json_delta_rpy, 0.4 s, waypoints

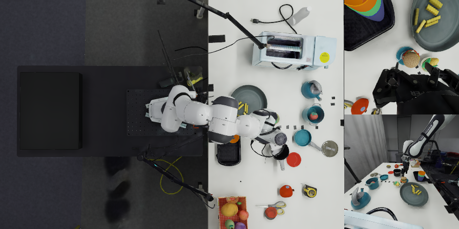R 572 -138 94, 7 8 -99, 43 90 10, 88. Camera -50 -53 1992, 2 1 -100, 100 -1 2

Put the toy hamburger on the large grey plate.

{"arm": {"position": {"x": 8.7, "y": 8.5, "z": -52.2}, "rotation": {"roll": 1.0, "pitch": -0.3, "yaw": -0.1}}}
